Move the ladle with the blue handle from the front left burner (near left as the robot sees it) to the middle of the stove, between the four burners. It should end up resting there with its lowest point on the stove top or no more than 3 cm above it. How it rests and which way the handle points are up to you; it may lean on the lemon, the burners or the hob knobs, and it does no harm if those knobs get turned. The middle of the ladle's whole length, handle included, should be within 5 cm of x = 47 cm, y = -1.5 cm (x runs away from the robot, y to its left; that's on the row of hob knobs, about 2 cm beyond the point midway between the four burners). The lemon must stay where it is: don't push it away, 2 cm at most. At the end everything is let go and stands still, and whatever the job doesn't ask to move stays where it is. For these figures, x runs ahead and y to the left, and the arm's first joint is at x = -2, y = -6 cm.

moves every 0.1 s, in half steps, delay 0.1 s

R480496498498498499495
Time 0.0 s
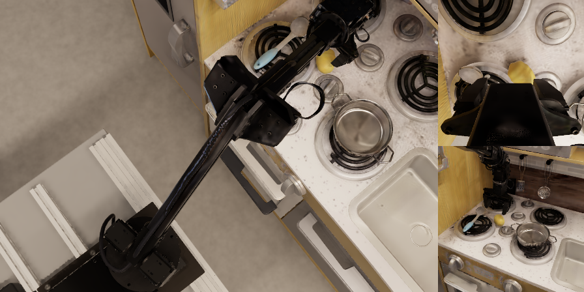C577 R547717346492599510433488573056

R463494499496496495495
R443492499494494494492
R426488507495490492494
R443490510497488494500
R449492512497488494494
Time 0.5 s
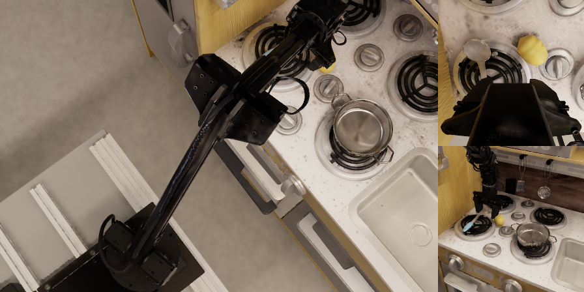C577 R536716343492600505433490574047

R452498507495492492494
R453500505495490492500
R459502506497490494500
R467502509497492494500
R473504507497492494500
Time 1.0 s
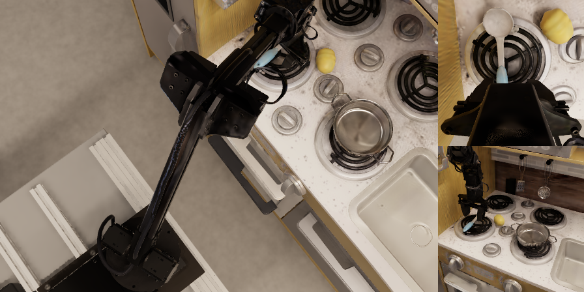C577 R526717343494600501431495572041

R480504507499492495500
R490506508499494497500
R496510507
R500516504
R499518506
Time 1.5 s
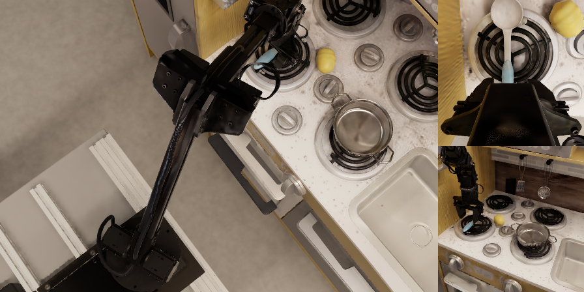C577 R523717343495600501429496571041

R499518506
R498514503
R498508503
R498506503
R499506506
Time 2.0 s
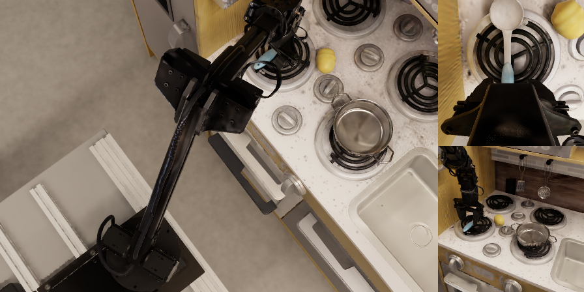C577 R524719343495600501429496571041

R499506506
R498504503
hold
hold
hold
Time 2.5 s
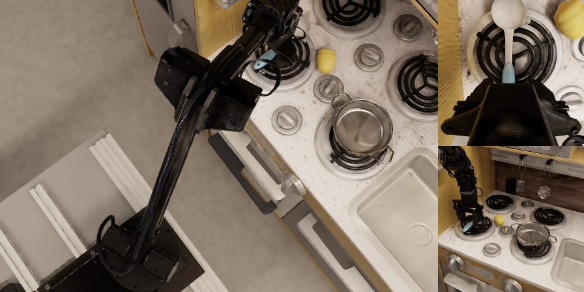C577 R523720343496600500428497570041

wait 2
R500516500
R500530500
R498532499
R498524499
R500512500500500500460
R502504501501500498460
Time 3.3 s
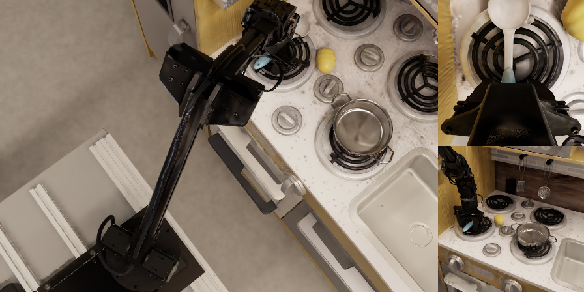C577 R523726343496600500428497569033

R498504499500500500475
R498504499499502502485
R498502499500502500485
R498502499499500502485
R500496500
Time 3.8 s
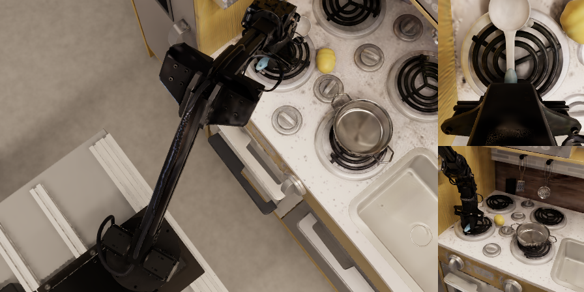C577 R523726344497600501428497570016

R498488499
R501470498
R505454499
R510450499
R515452502
R512470500
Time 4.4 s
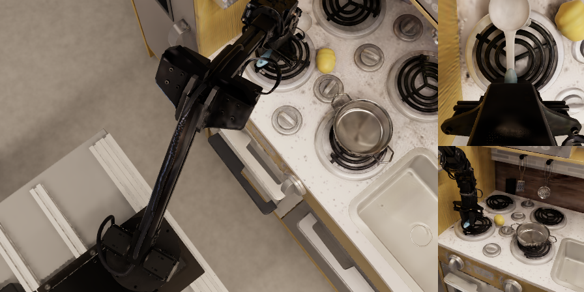C577 R523721343497600500428498570016

R509482501
R508486498
R508486498
R508488498
R507490500
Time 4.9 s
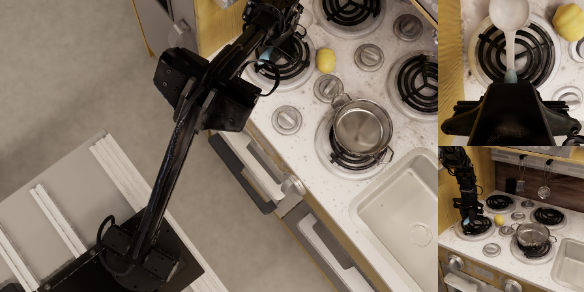C577 R524719344497600500428498569016

R503494499
R503496499
hold
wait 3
R516498496500490500490
R535496493500480500490
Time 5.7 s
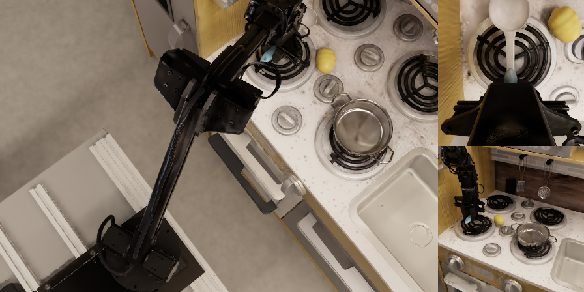C577 R525718343497600501426497568016

R556494487500474500490
R571494482500470500490
R548504482498484499490
R551508481497486501490
R562506481499472502490
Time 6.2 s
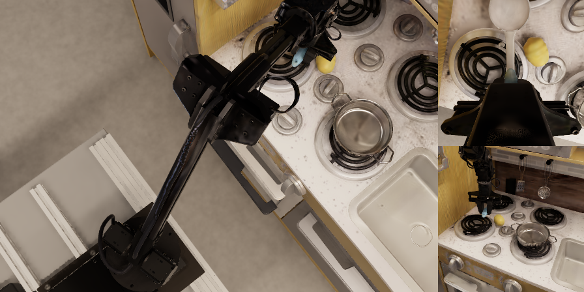C577 R537714342498600502413498548016

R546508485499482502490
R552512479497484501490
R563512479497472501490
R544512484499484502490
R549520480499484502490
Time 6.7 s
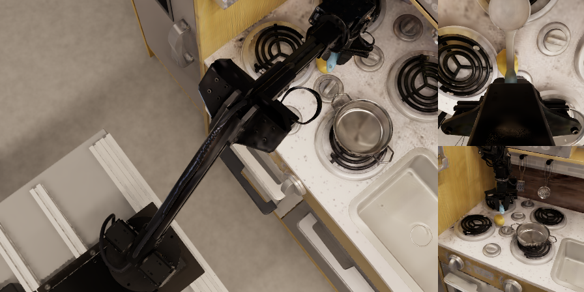C577 R550713339499600502403498525016

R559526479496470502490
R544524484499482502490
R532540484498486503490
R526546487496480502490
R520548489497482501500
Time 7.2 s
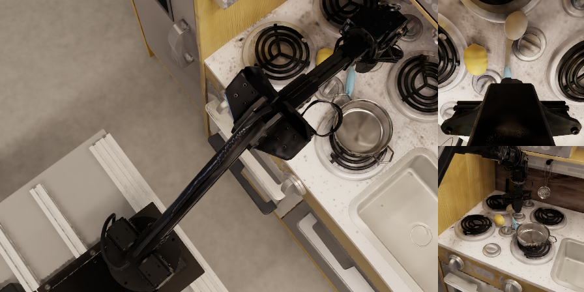C577 R562717337499600501400499504000

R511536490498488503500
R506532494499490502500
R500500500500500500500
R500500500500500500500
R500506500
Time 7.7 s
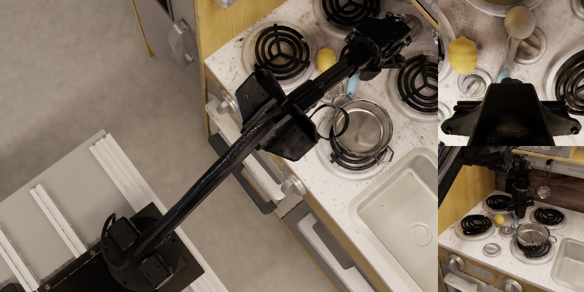C577 R564722335498600500400498495000

R500506500
R497504501500508500514
R493504500499516502511
R486510504501524503518
R483512506501524503511
R484510507501518503506
